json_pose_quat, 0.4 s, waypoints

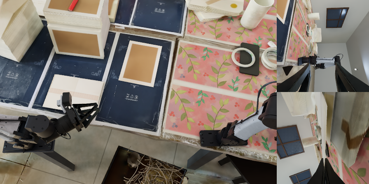R 46 -663 98, 87 -37 -31, -25 21 -94, 2. L 59 107 233, 50 -86 -1, 0 -1 100, 44. Camera -256 -29 1026, 43 -2 -90, -3 -100 1
{"right": {"position": [0.046, -0.663, 0.098], "rotation": [0.348, -0.414, 0.697, -0.471], "gripper": 0.002}, "left": {"position": [0.059, 0.107, 0.233], "rotation": [0.679, 0.686, 0.183, 0.187], "gripper": 0.044}}

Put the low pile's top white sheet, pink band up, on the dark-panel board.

{"right": {"position": [0.043, -0.664, 0.100], "rotation": [0.337, -0.418, 0.704, -0.464], "gripper": 0.000}, "left": {"rotation": [0.678, 0.686, 0.187, 0.188]}}
